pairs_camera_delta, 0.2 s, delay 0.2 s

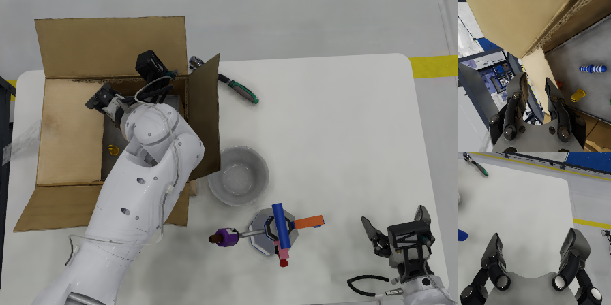R 337 124 875, -14 -82 55, 98 -21 -6, 109. L -250 -100 826, -63 -34 70, 47 56 69, 31. Camera 970, 0 -25 -97

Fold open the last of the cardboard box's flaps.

L: position x=+0 y=+3 z=+4 rotation rx=-1.1 ry=-0.9 rz=-1.9 grip=-1
